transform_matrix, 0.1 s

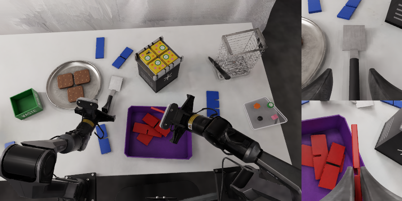R 230 -59 200, 48 49 -73, 86 -39 31, 8. L 328 215 84, 81 -22 -54, -26 -97 0, 44. Camera -2 0 906, 38 1 -93, -4 -100 -2
right matrix: 0.132 0.865 0.485 0.230 0.779 -0.393 0.489 -0.059 0.613 0.313 -0.725 0.200; gripper: 0.008
left matrix: 0.521 -0.258 0.814 0.328 -0.137 -0.966 -0.219 0.215 0.843 0.002 -0.539 0.084; gripper: 0.044

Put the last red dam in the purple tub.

right matrix: 0.100 0.861 0.499 0.216 0.802 -0.366 0.472 -0.064 0.589 0.353 -0.727 0.145; gripper: 0.000
left matrix: 0.521 -0.258 0.814 0.328 -0.137 -0.966 -0.218 0.215 0.842 0.003 -0.539 0.084
